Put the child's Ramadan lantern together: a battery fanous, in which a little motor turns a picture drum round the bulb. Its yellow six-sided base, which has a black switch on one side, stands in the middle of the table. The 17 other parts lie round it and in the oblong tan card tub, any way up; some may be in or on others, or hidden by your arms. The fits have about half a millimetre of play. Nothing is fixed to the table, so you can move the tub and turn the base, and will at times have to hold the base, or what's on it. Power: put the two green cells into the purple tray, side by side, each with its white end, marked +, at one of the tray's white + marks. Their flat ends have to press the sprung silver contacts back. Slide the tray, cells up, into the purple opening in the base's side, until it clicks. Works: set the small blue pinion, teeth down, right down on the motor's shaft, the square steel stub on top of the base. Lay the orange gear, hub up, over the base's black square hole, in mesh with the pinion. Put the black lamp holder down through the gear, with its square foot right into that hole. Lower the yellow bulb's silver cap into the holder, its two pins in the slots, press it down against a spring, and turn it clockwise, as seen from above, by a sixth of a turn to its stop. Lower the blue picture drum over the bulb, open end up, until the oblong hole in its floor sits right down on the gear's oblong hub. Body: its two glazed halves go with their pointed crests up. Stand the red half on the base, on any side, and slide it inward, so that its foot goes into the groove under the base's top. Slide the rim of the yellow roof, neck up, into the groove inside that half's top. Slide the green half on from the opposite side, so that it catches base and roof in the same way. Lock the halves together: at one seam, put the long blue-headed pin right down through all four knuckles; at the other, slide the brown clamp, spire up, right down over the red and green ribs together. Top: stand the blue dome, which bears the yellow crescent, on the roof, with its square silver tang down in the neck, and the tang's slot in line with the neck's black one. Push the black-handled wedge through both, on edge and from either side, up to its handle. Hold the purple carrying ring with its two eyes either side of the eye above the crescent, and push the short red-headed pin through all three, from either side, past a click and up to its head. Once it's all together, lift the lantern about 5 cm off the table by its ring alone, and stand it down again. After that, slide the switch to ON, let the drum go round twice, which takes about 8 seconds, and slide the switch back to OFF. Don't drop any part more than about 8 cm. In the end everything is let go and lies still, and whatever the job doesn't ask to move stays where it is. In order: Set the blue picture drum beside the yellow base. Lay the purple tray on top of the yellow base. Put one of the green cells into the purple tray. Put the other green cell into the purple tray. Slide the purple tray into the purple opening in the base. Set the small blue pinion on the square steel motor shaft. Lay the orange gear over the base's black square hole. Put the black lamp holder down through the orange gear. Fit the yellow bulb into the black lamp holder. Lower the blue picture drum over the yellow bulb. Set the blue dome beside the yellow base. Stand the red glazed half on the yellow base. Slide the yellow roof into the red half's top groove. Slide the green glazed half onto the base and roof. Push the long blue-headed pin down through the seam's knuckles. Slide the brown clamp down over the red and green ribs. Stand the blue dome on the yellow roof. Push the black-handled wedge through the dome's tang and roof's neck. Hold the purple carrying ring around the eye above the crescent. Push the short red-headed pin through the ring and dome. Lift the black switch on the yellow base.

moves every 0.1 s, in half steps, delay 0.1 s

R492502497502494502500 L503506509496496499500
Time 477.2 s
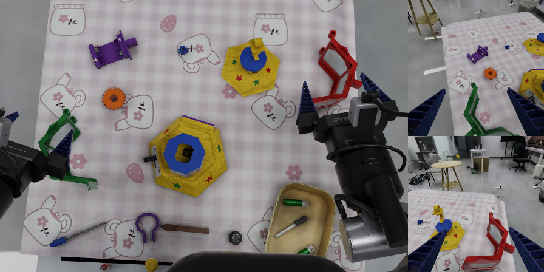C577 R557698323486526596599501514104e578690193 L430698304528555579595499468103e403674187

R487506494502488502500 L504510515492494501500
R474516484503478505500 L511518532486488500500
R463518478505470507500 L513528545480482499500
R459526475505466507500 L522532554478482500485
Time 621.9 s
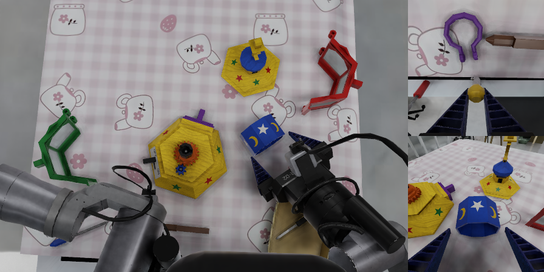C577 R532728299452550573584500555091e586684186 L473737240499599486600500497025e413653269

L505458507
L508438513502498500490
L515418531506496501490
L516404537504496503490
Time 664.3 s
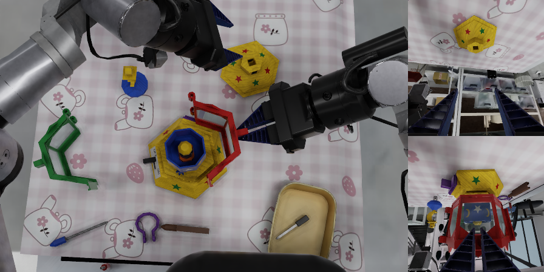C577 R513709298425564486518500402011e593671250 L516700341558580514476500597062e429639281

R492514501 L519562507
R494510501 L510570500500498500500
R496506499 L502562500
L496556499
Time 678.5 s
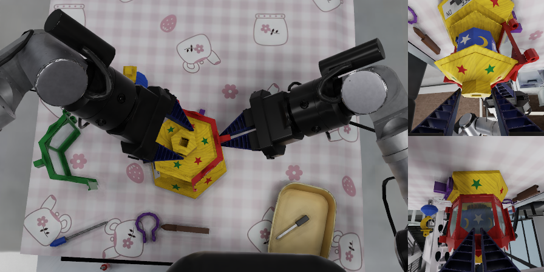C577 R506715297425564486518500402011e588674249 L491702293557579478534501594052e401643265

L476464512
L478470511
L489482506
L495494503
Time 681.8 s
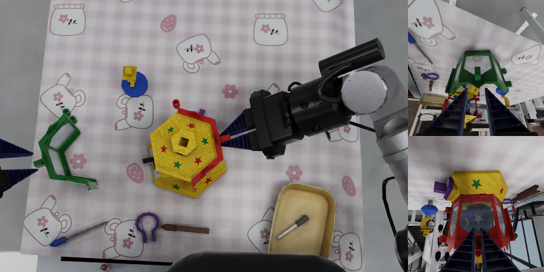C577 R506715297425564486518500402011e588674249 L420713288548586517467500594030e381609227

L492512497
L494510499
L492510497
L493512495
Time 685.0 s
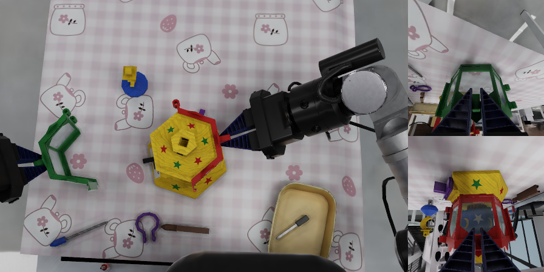C577 R506715297425564486518500402011e588674249 L422727289547586518464500593013e379620230

L502500498500500500489
L502500498500500500489
L500500498500500500489
hold
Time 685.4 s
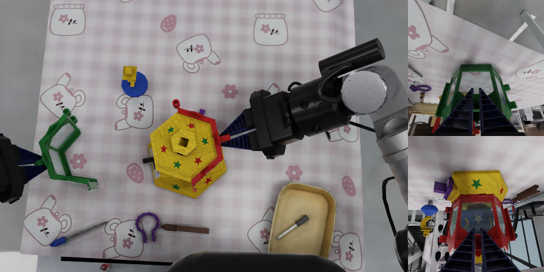C577 R506715297425564486518500402011e588674249 L423727289547586518464500593011e379619230

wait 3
L500492500
L500486500
L514466502500502500490
L526450502
L554446505502508498490
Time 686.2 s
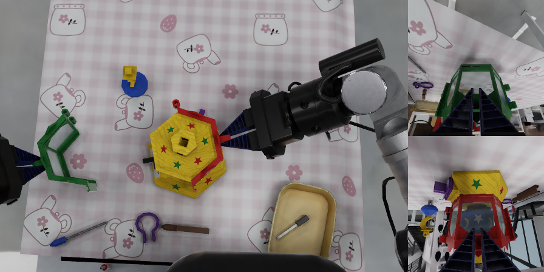C577 R506715297425564486518500402011e588674249 L424722288547587517464501593011e379616229

L575450502500510498490
L583464503502512498490
L576480504502512498490
L577488502500510498490
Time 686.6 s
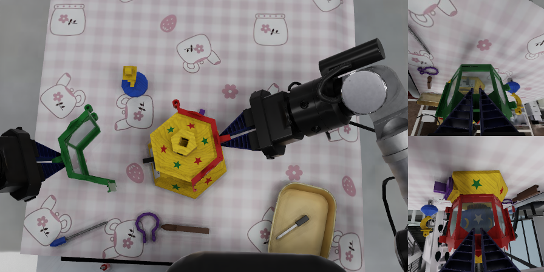C577 R506715297425564486518500402011e588674249 L435715288547587515469501595011e380613230

L577492502502510498490
L575494502502512498490
L565496500500510498490
L546496501502506498490
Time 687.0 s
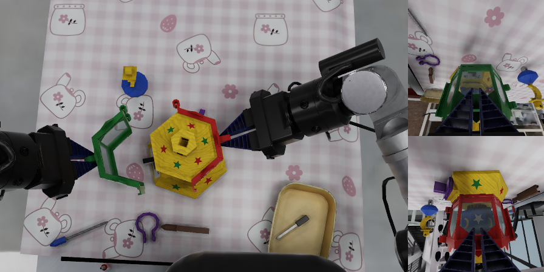C577 R506715297425564486518500402011e588674249 L451714288549587511477501597011e380620235

L536498500500504498490
L534498501
L532498503502504500490
L526500502e503524509
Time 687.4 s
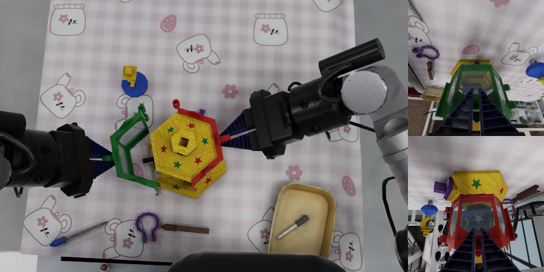C577 R506715297425564486518500402011e588674249 L459714288549586510479501598011e381624238

L520500501e501522506
L516498501
L514498502500502498490
L510496502
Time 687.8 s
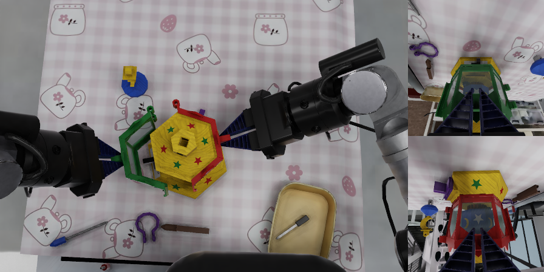C577 R506715297425564486518500402011e588674249 L462715288549586510480500598011e382627239

L509498506
L511498506
L512500504
L510500504
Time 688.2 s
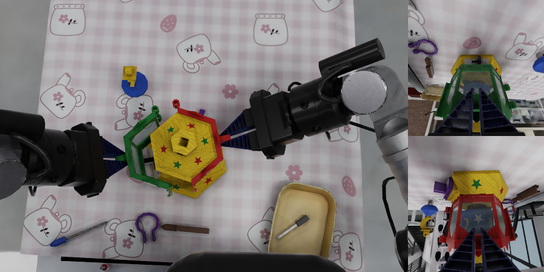C577 R506715297425564486518500402011e588674249 L464715288550586510481500598011e382628240

L506500501
hold
hold
L502498502
L502498502
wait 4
L508502503
L514504504
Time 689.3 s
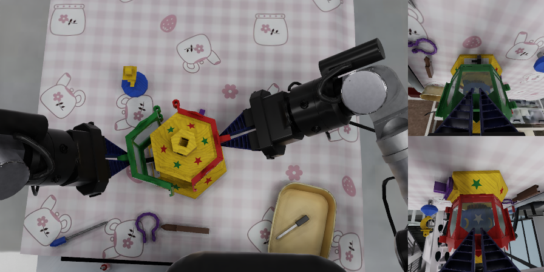C577 R506715297425564486518500402011e588674249 L465715289550586510481500598011e382629241

L520508503
L522510503
L514506502
L512504504
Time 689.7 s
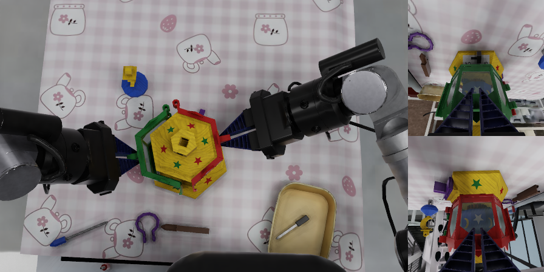C577 R506715297425564486518500402011e588674249 L469716289550586510481500598011e383632243

L512504504
L510502502
L508502501
L510502502
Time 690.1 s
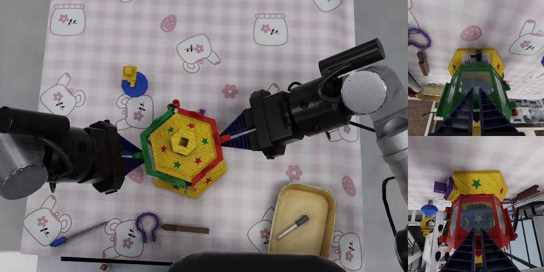C577 R506715297425564486518500402011e588674249 L471717290550586510481500598011e384634245

L510500502
L506500501
L506502501
L508502501
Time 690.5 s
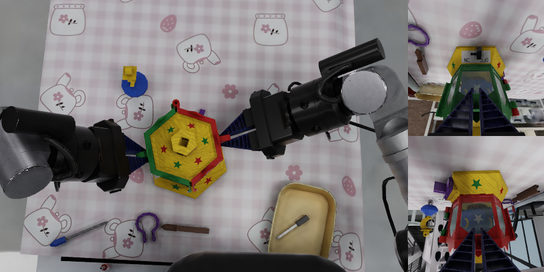C577 R506715297425564486518500402011e588674249 L473717290550586510481500598011e385635246

L508500501
L504500501
L504502501
hold
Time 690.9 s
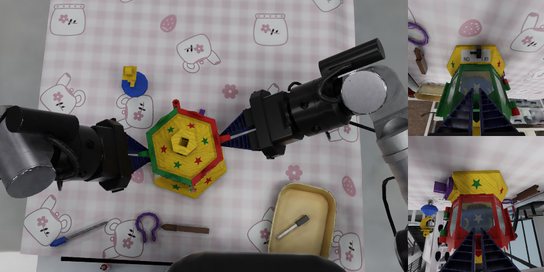C577 R506715297425564486518500402011e588674249 L474717290550586510481500598011e385635247

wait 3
L502502500498500498514
L502502500498500498511
L500502500500500500508
hold
hold
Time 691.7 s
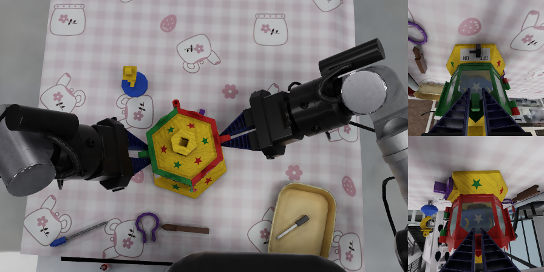C577 R506715297425564486518500402011e588674249 L474717291551586509481500598021e386636247

hold
L496496497
L494492497
L484476497
L478462497
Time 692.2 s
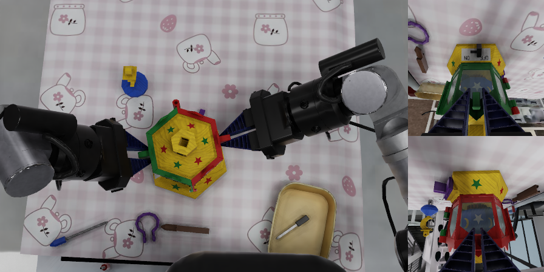C577 R506715297425564486518500402011e588674249 L473715290551586509481501598021e385634246

L478464498
L482468497
L488482498
L496496499
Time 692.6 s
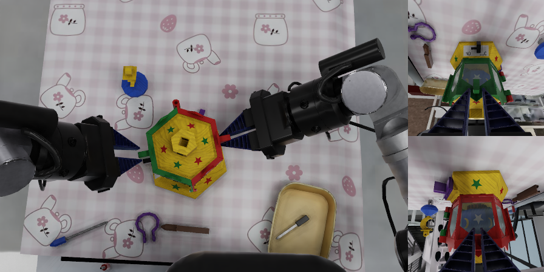C577 R506715297425564486518500402011e588674249 L469708290551586509481500598021e383628243

hold
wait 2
L494488499
L490478498
L492452501
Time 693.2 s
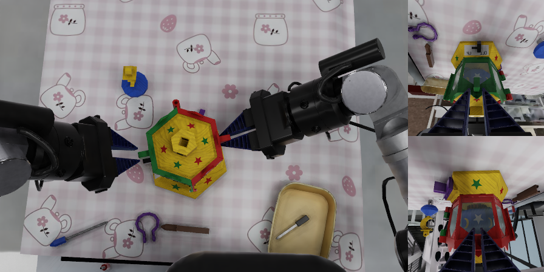C577 R506715297425564486518500402011e588674249 L469707289551586509481501598021e383626242

L496430499
L499436504
L499452504
L500474502
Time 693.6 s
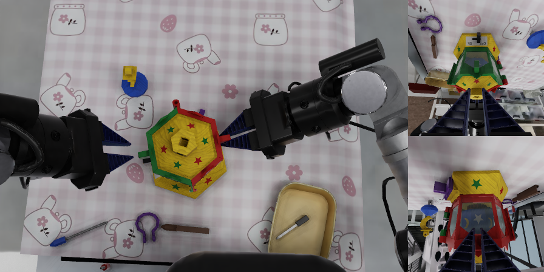C577 R506715297425564486518500402011e588674249 L468695289550586509481501598021e382620240

L500490502
hold
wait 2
L500500500e500502500
L503504496500502500500e500506502
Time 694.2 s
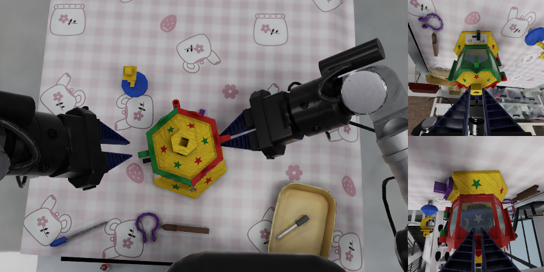C577 R506715297425564486518500402011e588674249 L468693289550586509481500598021e382618239

L506510491498504498500e498512502
L508514485497506495500e498520500
L509516481497506493500e496526497
L512518478497506493500e495530493
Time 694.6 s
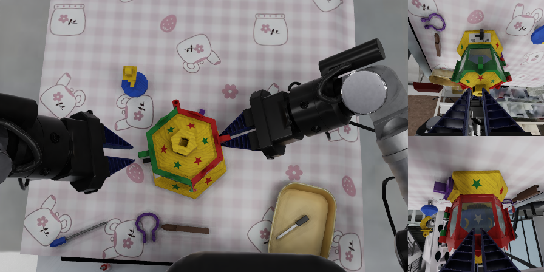C577 R506715297425564486518500402011e588674249 L469695287553585507485502599021e382621239

L512522476497506491500e495536491
L510522473498508489500e494540485
L506524473498506489500e493542479
L504524472498502489500e493544470
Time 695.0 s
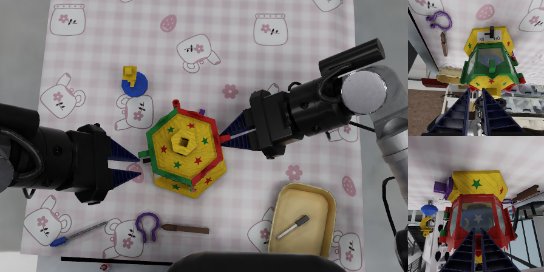C577 R506715297425564486518500402011e588674249 L471699282558581502491504600021e381629236

L500522474498500488500e492544462
L494522475500500488500e493544454
L486524475500496490500e494542446
L477524478499492492500e496536437
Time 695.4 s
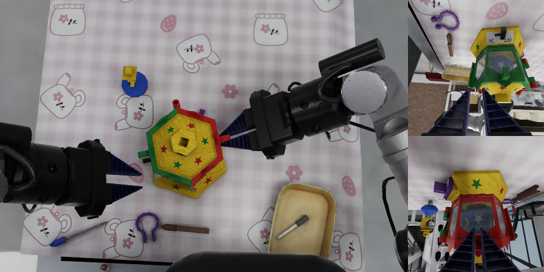C577 R506715297425564486518500402011e588674249 L471704276565576502492504600021e379637228

L469524479501490494500e497530431
L461526480503488496500e500522423
L451526476502486498500e503514419
L441528474502486502500e507504416
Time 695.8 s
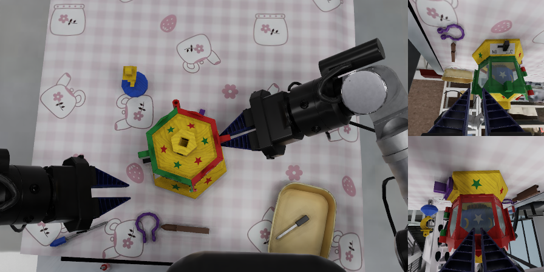C577 R506715297425564486518500402011e588674249 L464709272568573508485503599021e379643213

L433528473501484506500e509496416
L428528470503484509500e513488417
L423526463502486511500e517480420
L420524459500486514500e518472426
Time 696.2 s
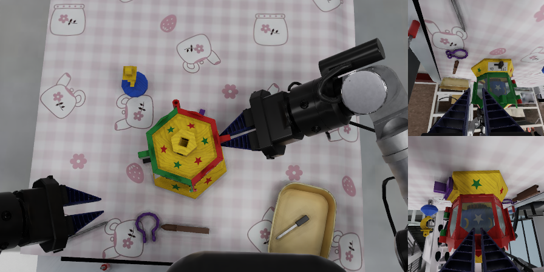C577 R506715297425564486518500402011e588674249 L452713267564575516476500597021e381643198

L420520457497486516500e521468432
L424516455497488516500e522466439
L428512456497490516500e521466447
L434510457497492516500e521466457
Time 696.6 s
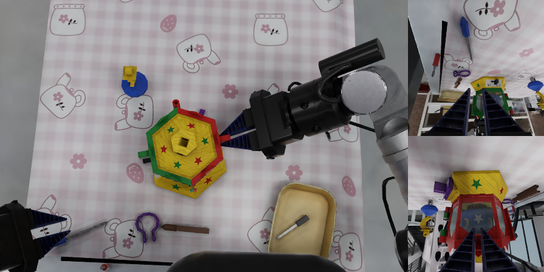C577 R506715297425564486518500402011e588674249 L436717259554581521468497595021e385637184

L443506463498494514500e518468464
L454504468496494512500e514474474
L465502476496496510500e511482482
L480502485e508490489
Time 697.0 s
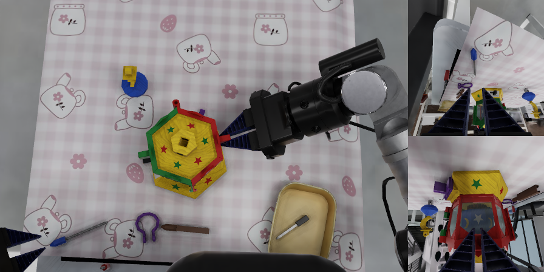C577 R506715297425564486518500402011e588674249 L424719251544587521463496593021e389630176

L493500495e503496494
hold
hold
hold
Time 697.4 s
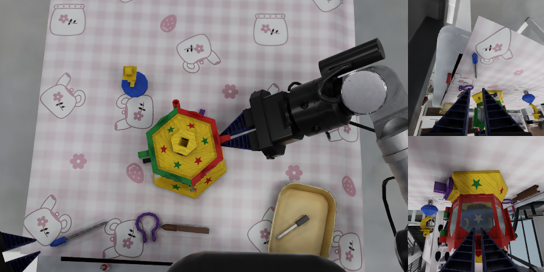C577 R506715297425564486518500402011e588674249 L422719249543588521464495593021e389629175

hold
L498520500500498500505
L498538500500498500505
L500538498
L500520500
L500518500500502500506
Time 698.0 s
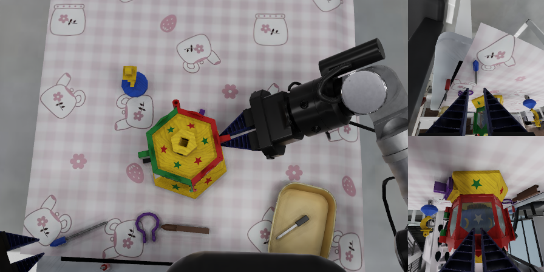C577 R506715297425564486518500402011e588674249 L422725249543588522462496593026e389632176

L500520502500502500506
L500520502
L500516502
L500514500
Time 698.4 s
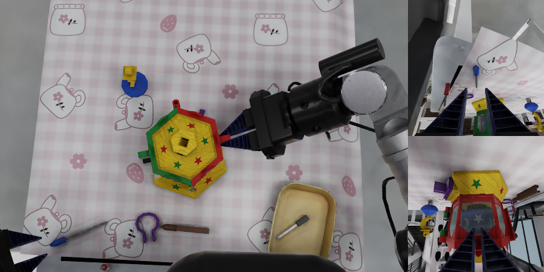C577 R506715297425564486518500402011e588674249 L422728249543588521463496593031e388634177

L500512500
L498510500
L498510502
L500512502
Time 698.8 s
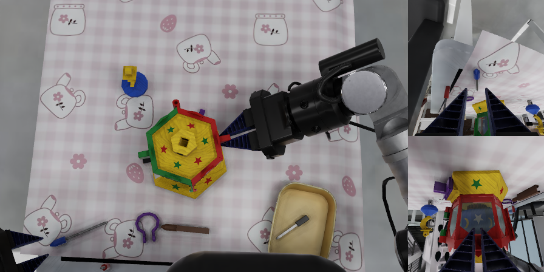C577 R506715297425564486518500402011e588674249 L422730249543588521463496593031e388635178

L500508500
hold
hold
hold
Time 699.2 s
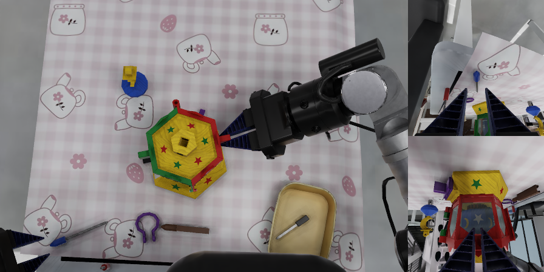C577 R506715297425564486518500402011e588674249 L422731249543588521463496593031e388636178

L504508503
L507516505
L511522508
L513524506
L511522506500498502500
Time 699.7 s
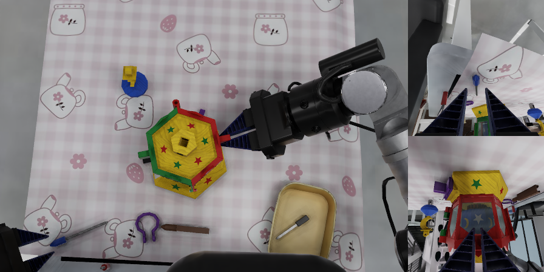C577 R506715297425564486518500402011e588674249 L423735250543588521463496593031e387638179

L508516503
L510510504
L508510503
L506508503
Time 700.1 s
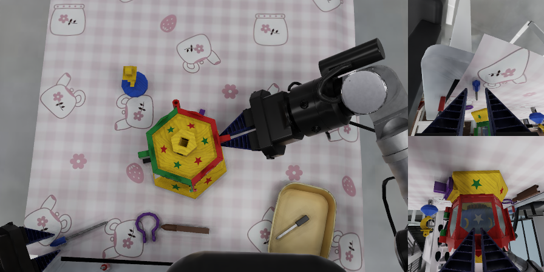C577 R506715297425564486518500402011e588674249 L425738251542588521463495593031e387640180

L504508503
L505510505
L504506503
L502504502
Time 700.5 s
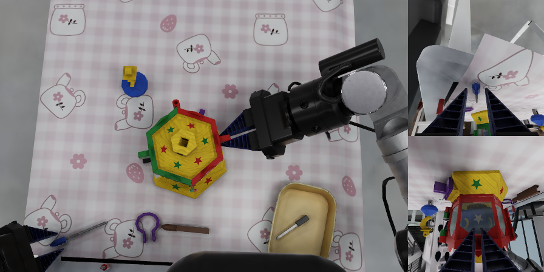C577 R506715297425564486518500402011e588674249 L426740251542588521463495593031e387642181

L502506502
L502504502
hold
L500500500500500500468
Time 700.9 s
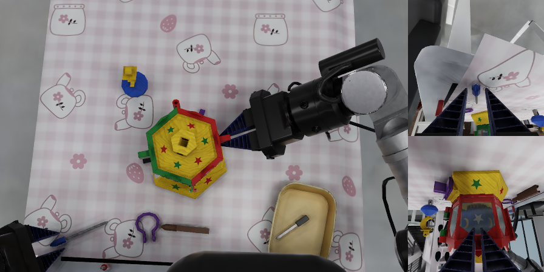C577 R506715297425564486518500402011e588674249 L426740252542588521463495593031e387643182

L500500500500500500468
L500500500500500500483
L500500500500500500488
L500500500500500500488
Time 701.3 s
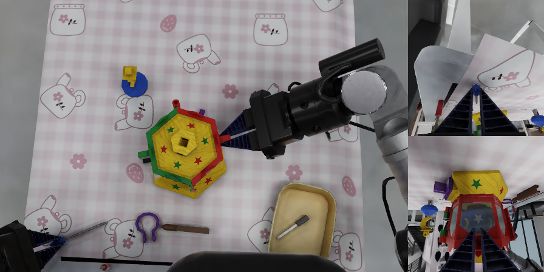C577 R506715297425564486518500402011e588674249 L426740252542588521463495593012e387642182

L500500500500500500488
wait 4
L502492500
L502484500
L505470505504506501490
L509458509506510501490
L515452519514520502490
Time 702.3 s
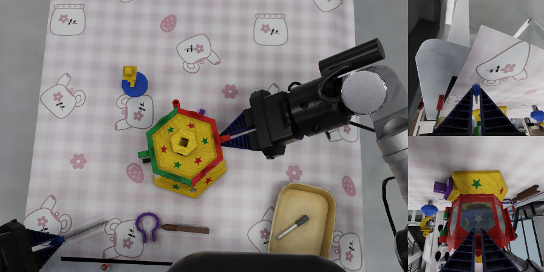C577 R506715297425564486518500402011e588674249 L427737252542588522464494593012e387641181

L521452524520526503490
L524452526522528503490
L526452528522530503490
L526454528522532503490
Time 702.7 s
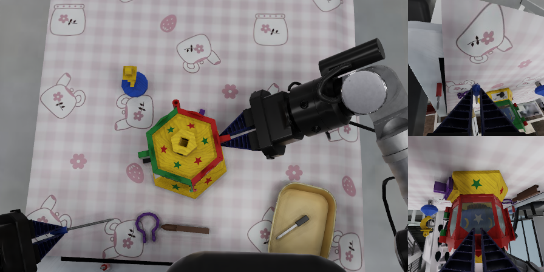C577 R506715297425564486518500402011e588674249 L431726257545585526483480596012e386637181

L526454530524532504490
L526456530523530506490
L526460530523530506490
L526460530525530506490
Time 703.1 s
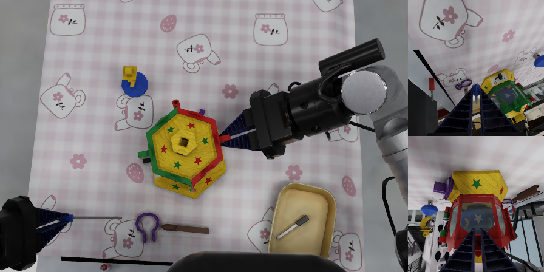C577 R506715297425564486518500402011e588674249 L435719263548583529503465594012e385637183

L526462530525528506490
L528462529523530506490
L528462529523530508490
L526462530525528508490
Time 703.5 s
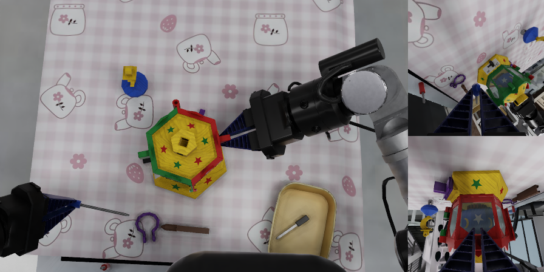C577 R506715297425564486518500402011e588674249 L441710270551579533527448581012e383638187

L526462530525530508490
L526464530525528508490
L526464528527528508490
L526464528527528508490
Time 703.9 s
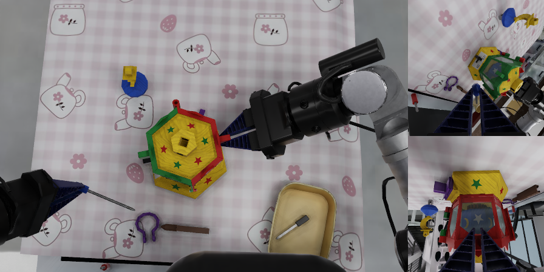C577 R506715297425564486518500402011e588674249 L446703276554576537546437563012e381638193

L526464530525528508490
L527464531525528510490
L526466528527526510490
L526468526527528510490
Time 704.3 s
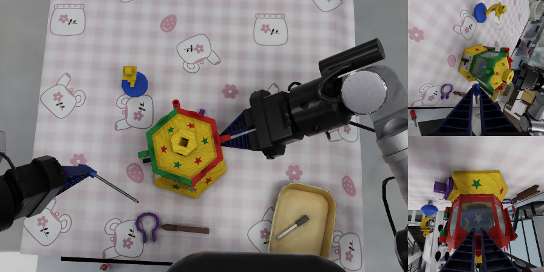C577 R506715297425564486518500402011e588674249 L451695282556572540561431539012e380638199

L526470528527528510490
L526468528527526510490
L524468528527524510490
L526470528527526510490
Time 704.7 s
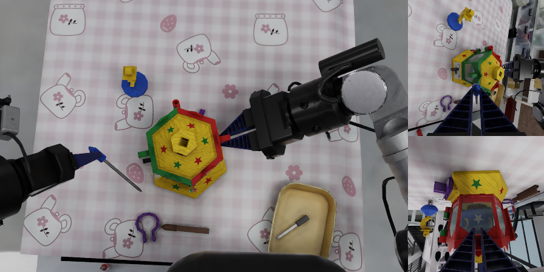C577 R506715297425564486518500402011e588674249 L456689288559569542572431512012e378637206

L526470526526526512490
L524470528526524512490
L524472528526524512490
L524472530526524512490
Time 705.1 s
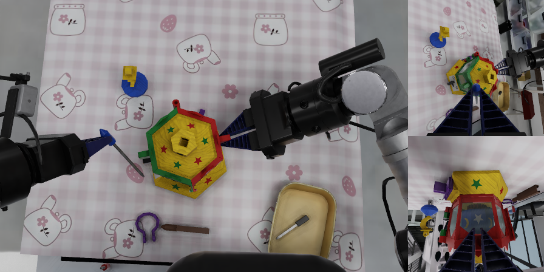C577 R506715297425564486518500402011e588674249 L462683294561565544577438485012e377634213

L524472530528524513490
L524472528528524513490
L524474528526522512490
L524476530526522514490
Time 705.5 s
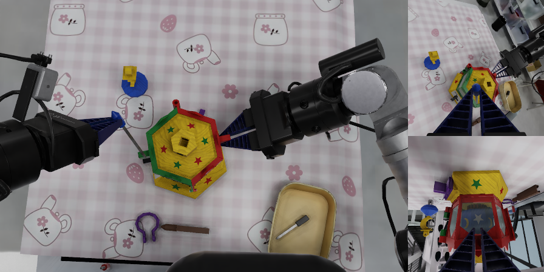C577 R506715297425564486518500402011e588674249 L467677300564562546577451459012e377629221

L524478528528522515490
L522480528528522515490
L524480528528522515490
L526482530528520513490
